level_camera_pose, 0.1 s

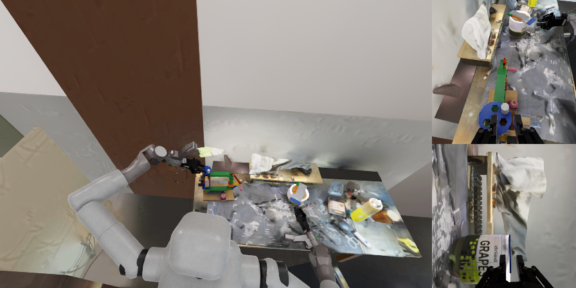R 490 1070 442, -19 0 98, -1 -100 0, 15. L -52 872 578, 81 58 9, 11 0 -99, 24. Camera 1193, 2 76 65, 100 -2 0
R623768361481500598499400500015 L487718394581558509511500401024

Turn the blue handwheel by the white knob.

R623768359481500598500400500016 L487718394581558509511500401025
